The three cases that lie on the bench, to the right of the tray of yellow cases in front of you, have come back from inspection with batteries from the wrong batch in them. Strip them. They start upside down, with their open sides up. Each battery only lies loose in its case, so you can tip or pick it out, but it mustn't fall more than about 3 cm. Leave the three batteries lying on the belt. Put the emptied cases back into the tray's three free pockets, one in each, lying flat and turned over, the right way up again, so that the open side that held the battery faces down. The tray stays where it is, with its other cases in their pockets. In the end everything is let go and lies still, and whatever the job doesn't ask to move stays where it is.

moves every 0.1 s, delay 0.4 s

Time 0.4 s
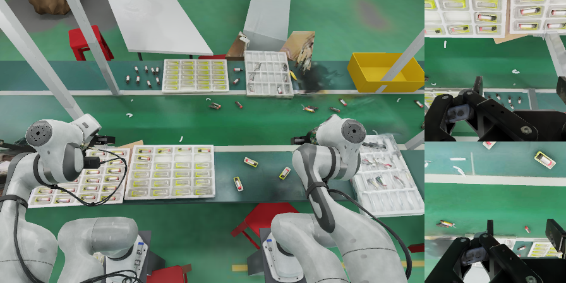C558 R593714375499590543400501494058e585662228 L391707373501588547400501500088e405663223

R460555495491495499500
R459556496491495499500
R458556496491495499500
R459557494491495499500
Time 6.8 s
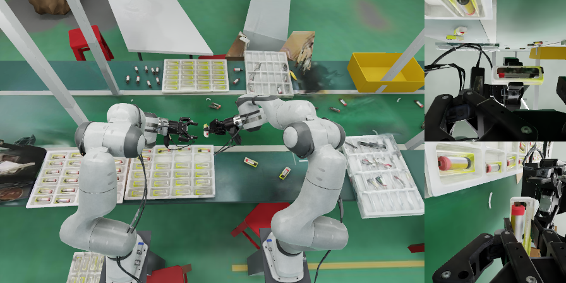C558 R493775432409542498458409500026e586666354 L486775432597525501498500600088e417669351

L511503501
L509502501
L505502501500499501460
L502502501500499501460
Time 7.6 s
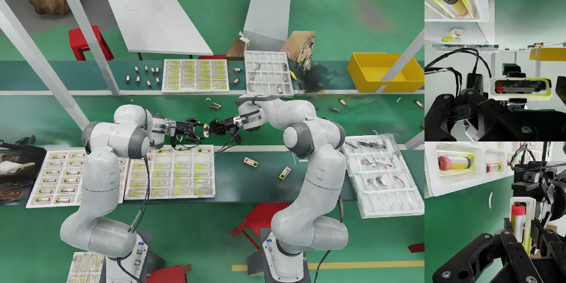C558 R493775432409542498458409500026e586666354 L495778433597526502498500600082e421672353

R508495499500500500532 L499500499500500500460
R516490499500500500524 L496502501
R526487498500500500515 L499509504500499503490
R530488498500500500506 L503515507500498506490
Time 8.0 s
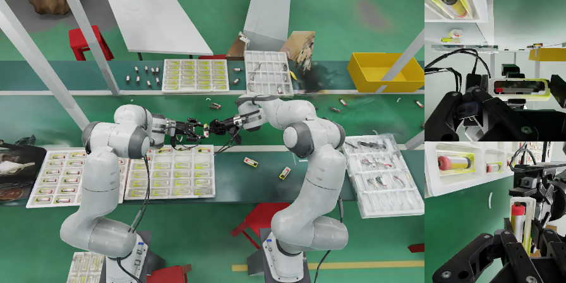C558 R493775433409542498458409500031e586666353 L495778433597526502498500600075e421672353

R527495496500498499500 L510525513500496512490
R524499494500497498500 L512530516499495515490
R523503491500495495500 L512532518499494519490
R525504489500493492500 L510532517499494521490
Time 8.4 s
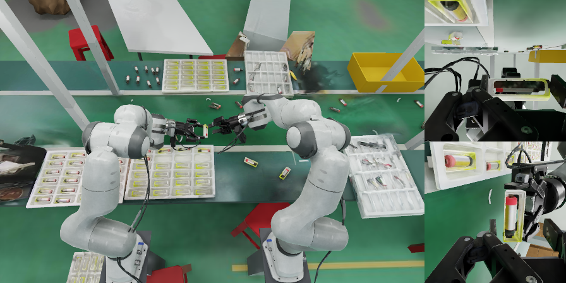C558 R501771433409542499458409500060e588663351 L495780434596528503497500600075e421673353

R527505486500490489500 L506522513498494522490
R527506484501488488500 L504514508497494521490
R527508482502487487500 L499506504497495525490
R527509481502486485500 L497503502496496528490
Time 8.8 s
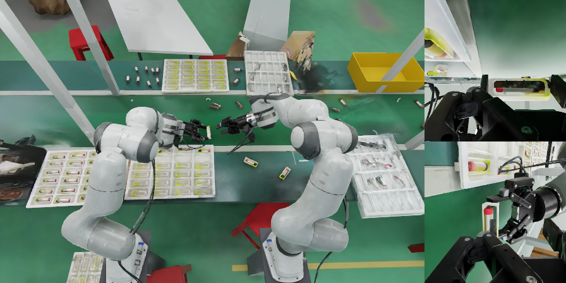C558 R513772431413549493452413496059e590660348 L499794441584554510488500599075e431675351

R527510479503485483500 L498499501495495532490
R527510479505484483500 L495501501494495534490
R528511478507484483500 L493502502493494534490
R528512477508484483500 L495501502492494534490
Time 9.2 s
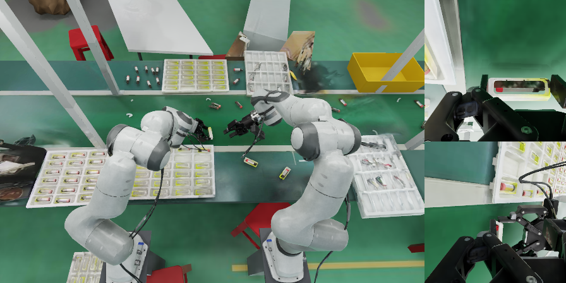C558 R525775424427565479438424482059e589657345 L500798443558581511481500598075e443676346

R526512476509483484500 L495500503493493528490
R525511477510483484500 L495500504494492522490
R524512478511484485500 L493493498496488514490
R523511478512484486500 L496484490497483510490
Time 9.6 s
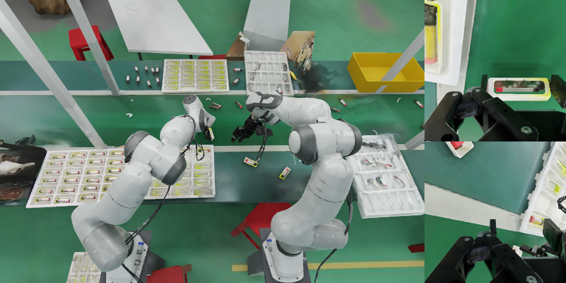C558 R537780415452583472428444458059e585652340 L498799442514599503474501597075e456681339

R521510479512485488500 L496477478497479508490
R521510481512486489500 L494478472496477508490
R518509483511487491500 L493488470494476508490
R516508485510488492500 L493496470492475509490
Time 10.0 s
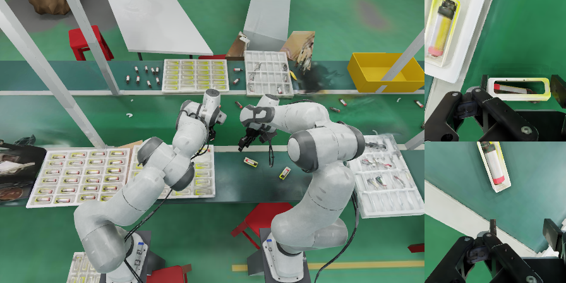C558 R546784408475594476432466435059e582647333 L497797441492600496459501591075e461689339

R513506488509490494500 L493501468489472510490
R511505489508492495500 L495500465487469510490
R507504492505495497500 L494500463485469508490
R505502495503497498500 L495500463484469507490
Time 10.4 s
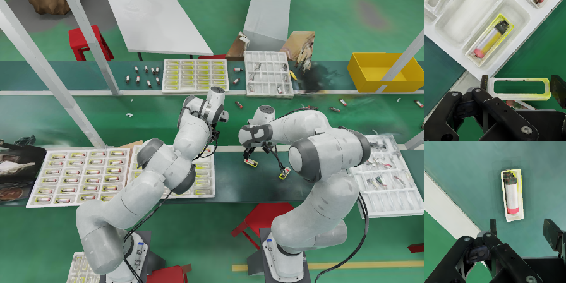C558 R554788401493599489444487418059e580643325 L495790428483597483430501571075e462685335

R503500499 L496500467484472504490
R502499499 L497500470486476502490
R500499498 L498500479491483501490
L500499485494489500490
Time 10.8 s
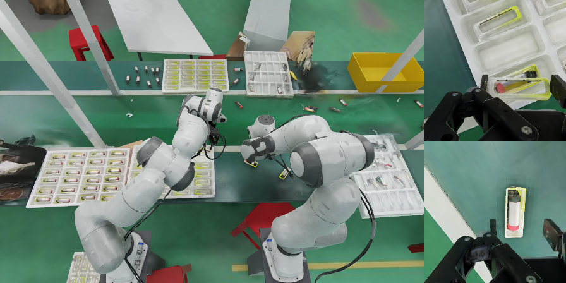C558 R558790397499600499453499412059e580641321 L491791410486586451403499526075e460688339

L502499493497495500490
L501500498
hold
hold
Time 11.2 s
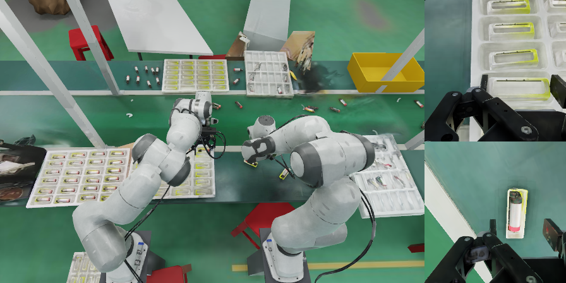C558 R558790397500600499453499412059e580641321 L490790400500577436400499499075e457687342

hold
hold
R500510500 L499503502
R499519500 L498506504
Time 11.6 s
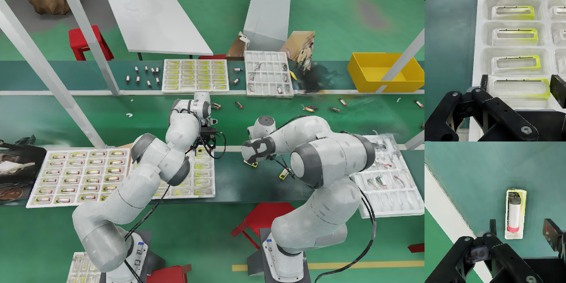C558 R558790397500600499453499412059e580641321 L490790400501576435400500498075e457687342

R499525501 L499511504
R500523502 L500513502
R501516502500500499486 L501513500
R500513502500500499486 L501511500
R499506502500500500460 L501506501501499499514
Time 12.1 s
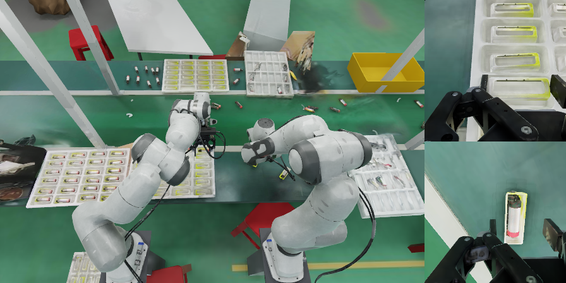C558 R558796396500600499453499412059e579643325 L490793401501576435400499498075e457688343

R500502501500500500460 L501502501501499499506
R501500501500500500460 L500493500500500499506
R500500500500500500464 L500486499
R497493502500501500473 L500481500
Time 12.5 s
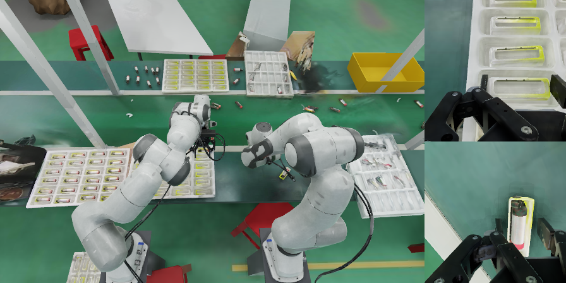C558 R558802397500600499453500412045e579646330 L490797401501576436400499498075e457690343

R494485504499503501474 L499479500
R489478506498505501474 L496482502504502498508
R487476507497506502490 L493484504508504495508
R484481509495507503490 L488486507515508489506
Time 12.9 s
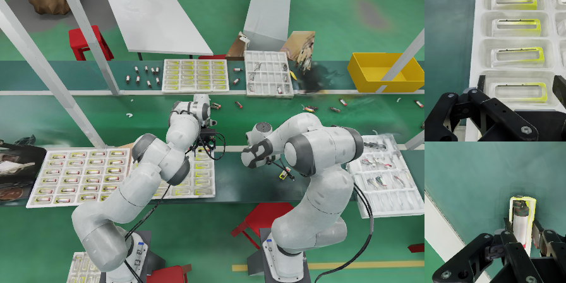C558 R558801397500600500453500412026e579645330 L490794401502576436400500498081e456688343

R481486510494508504490 L486487510519512485500
R476489514492511506490 L483488512521515480500
R473490516490512508490 L483488513521519476500
R469489519488513511490 L483491515520521473500
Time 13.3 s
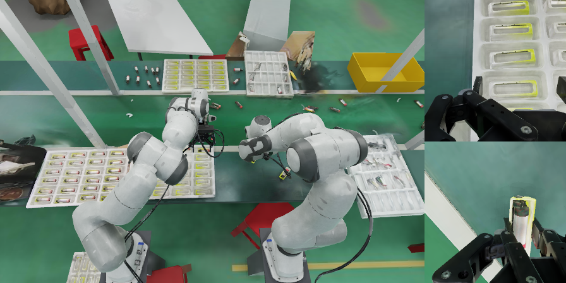C558 R553792400497600496445495417026e578643326 L488785404505583445401509505088e454677338

R466489521488515513490 L486492515519523472500
R462489522488516515490 L492495516518523475500
R461490522488517516490 L496496514517522477500
R461490523489517518490 L503498513518521480500
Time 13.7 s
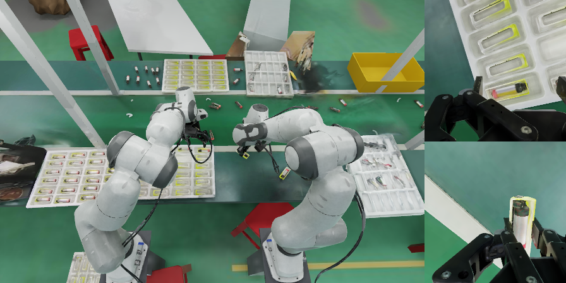C558 R543787405487598486433481428026e578645329 L482780410520593468411531534088e447661329

R461490524490517519490 L503499515520519481500
R461490524492517520490 L505499516523517479500
R461490524493517520490 L506498516524516476500
R463492522494516519490 L506498517523513474500
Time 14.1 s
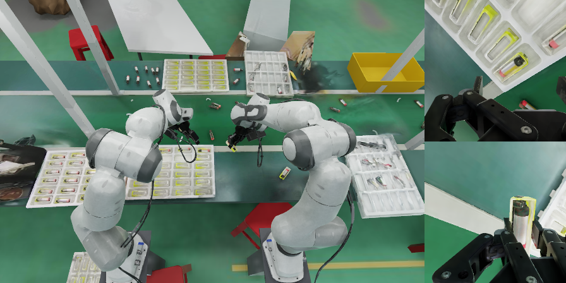C558 R525782414458587475425451456026e580652340 L479777418546587484448541575088e436654330

R465493522496515519490 L508498518521512473500
R468493520498514518490 L508500517517509473500
R472494518499513516490 L508500517514507473500
R477494515499511513490 L508498514510504476500
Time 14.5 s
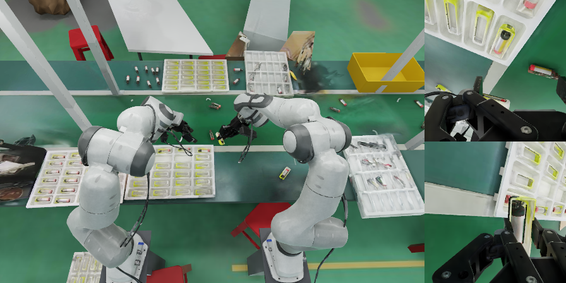C558 R511779423433571478432430479026e583658347 L481776424566575497477525594088e431655333

R479495514500509512490 L506499513507503480500
R486496510501506508490 L505498508504502486500
R492498507501504505490 L504499506502501491500
R496498504500502502490 L502499502501500496500
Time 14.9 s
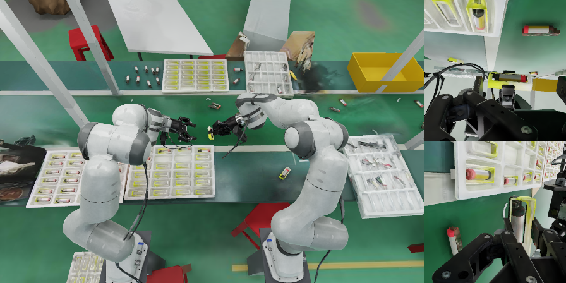C558 R498776430415552491449414495026e586664352 L484776431590544502495506600088e425662344

R498498502 L502499501
hold
hold
hold
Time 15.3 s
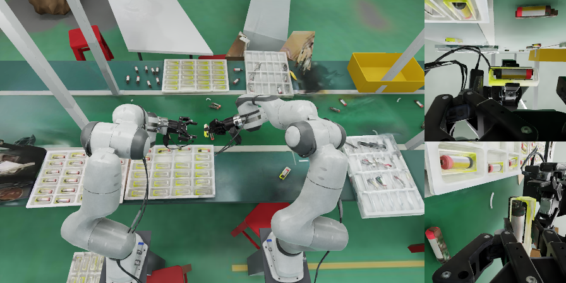C558 R493775433410543498457410499026e587667354 L485775434597526502498500600088e421670351

L503501499
L507503499
L511504498
L513505499
L514505500
L514505501
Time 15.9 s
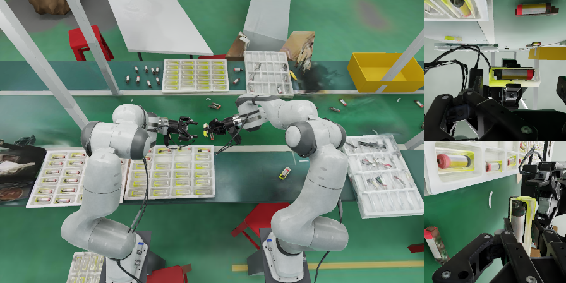C558 R493775433410543498457410500026e588667354 L487775434597526502498501600088e422671351

L511504501
L509503501
L504502501500500500460
L502502501500500500460
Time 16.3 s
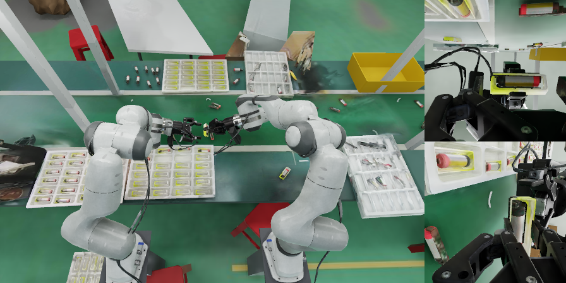C558 R493775433410543498457409500026e588667355 L492777433597526502498501600088e423671352

L500501500500500500460
L501501499500500500460
R500500500500500500532 L501501498500500500460
R500500500500500500532 L501501498500500500460
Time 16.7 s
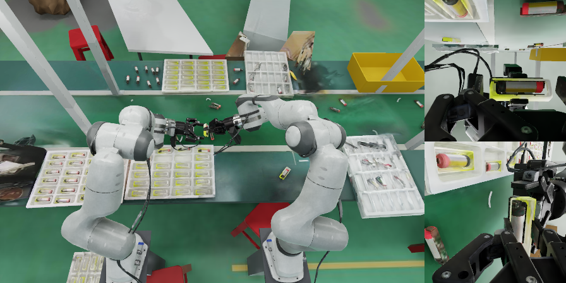C558 R493775433410543498457409500026e588667355 L495778434597526502498500600077e424672352

R507495500500500500532 L499501498500500500460
R514491500500500500524 L496501501
R526488498500500500515 L492507505500499503490
R531489497500499500506 L491514507500499506490
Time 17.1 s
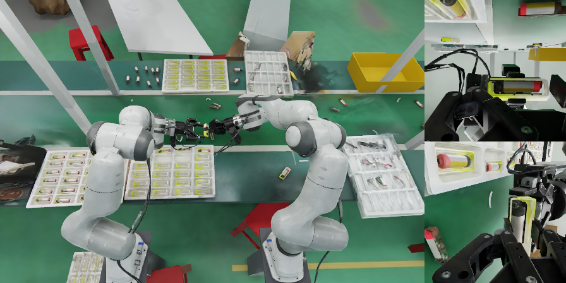C558 R493775433409542498458409500035e588667354 L495778433597526502498501600075e424673352

R534496494499500499500 L489524512500497512490
R533501493499501497500 L487530516500495516490
R536505487499503494500 L488531516499494519490
R539504484500504492500 L488530515498494520490
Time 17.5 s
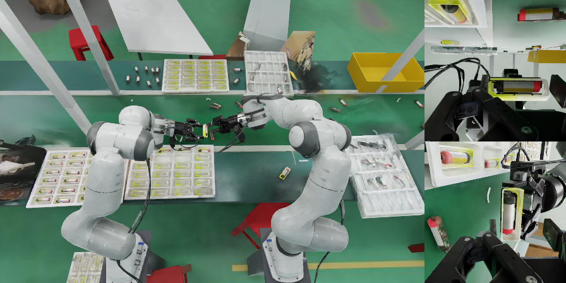C558 R501770434409542499458409499059e591664351 L492781435595530503497500600075e425673352

R544506479500506489500 L490522512498495522490
R545507476499507488500 L493514508498495522490
R547509473498509486500 L496505504497495525490
R550509471497510485500 L495502501496495528490
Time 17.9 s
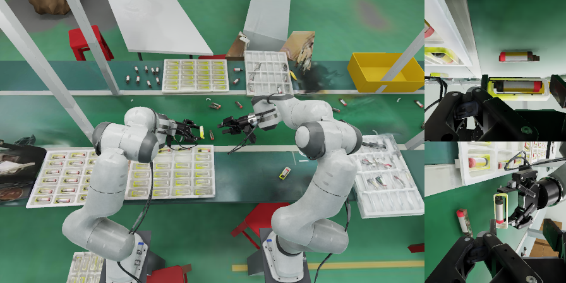C558 R517772431413548502452413502059e593658345 L486794441584554510488500599075e430674351

R551510469497510484500 L496500499494495531490
R551510467496510483500 L495500500493495533490
R552512466495511482500 L494501502493495534490
R552512465494512482500 L494501503493494533490
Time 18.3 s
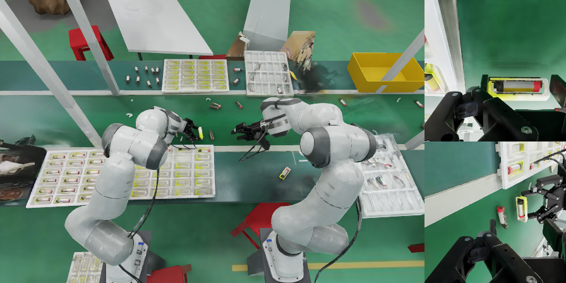C558 R538775422425565512436424511059e592648333 L484799443558581512481500598075e441673345

R550511465493512482500 L494501502493493527490
R549511465492511482500 L494499503494492522490
R547510466491511483500 L490492497495488515490
R546510466491511484500 L490483490496484511490
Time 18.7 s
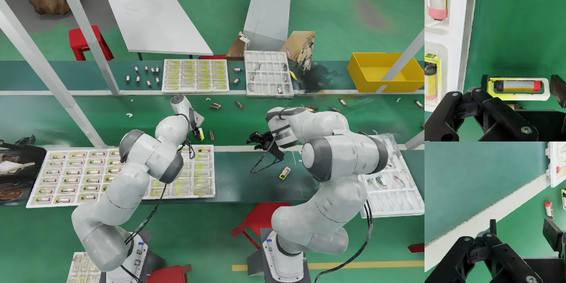C558 R561780409447583518422444527059e588641320 L483799442514599504474500596075e454677338

R543509469491510486500 L487477479497479508490
R541509470491509486500 L484477473496476507490
R537508473492508488500 L483487470494476508490
R533507475492508489500 L482495470492475510490
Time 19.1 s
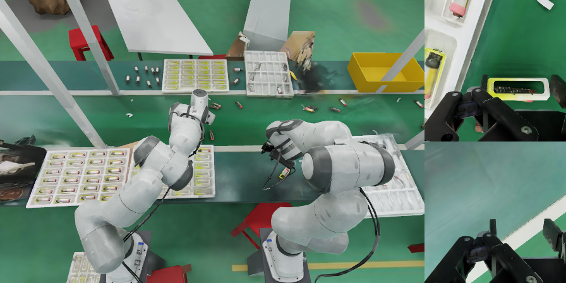C558 R579784397469594516417466543059e586638312 L481797440491600496460501591075e460683336

R527505480493507491500 L481500468489472511490
R523504483494506492500 L480499465487469511490
R515503488496504495500 L481497464485469509490
R510502492497502497500 L481497465484469507490
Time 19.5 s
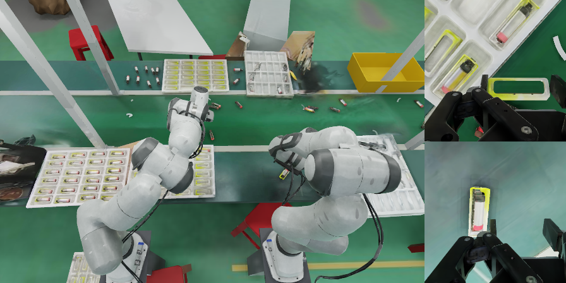C558 R595788386489599507419487557059e587637309 L475790428484597482430501571075e461679332

R504501496 L484499468485472504490
R502500498 L485499472486476502490
L491499479490483501490
L495498486493489500490
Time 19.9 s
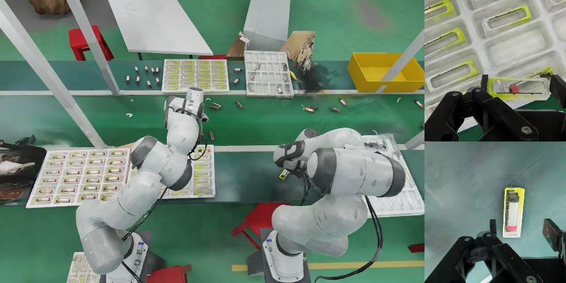C558 R604790380499600500423499564059e589637308 L466790410487586451403499526075e458680336

L499499494498495500490
hold
hold
hold
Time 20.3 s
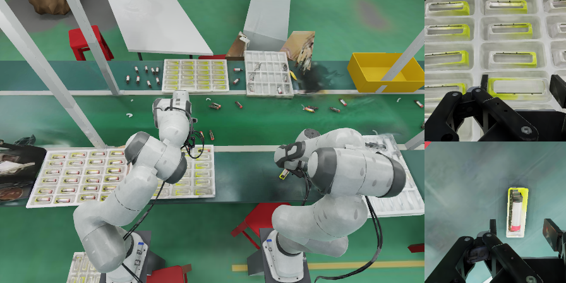C558 R604790380500600500423500564059e589637308 L462790400501577436400500499075e454679340

hold
hold
hold
hold
